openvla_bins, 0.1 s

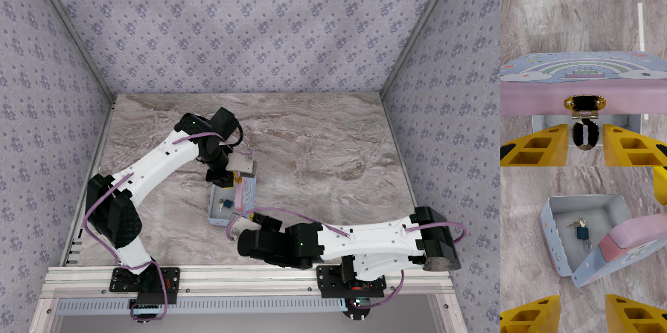R 1 161 822, -42 -18 89, 38 -93 -1, 31. L -54 35 873, 33 51 80, -10 86 -50, 23. Camera 958, 0 -50 -86

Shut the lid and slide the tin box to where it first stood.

128 128 128 128 128 128 81 128 128 129 128 128 128 47
